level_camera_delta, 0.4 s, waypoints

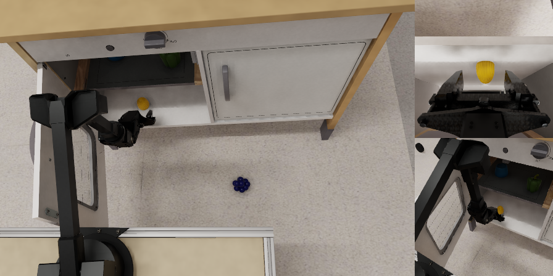R -270 817 422, -3 67 74, -100 -2 -3, 56. Camera 1020, -9 92 39, 100 10 0

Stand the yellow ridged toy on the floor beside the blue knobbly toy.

R496524558499499499501
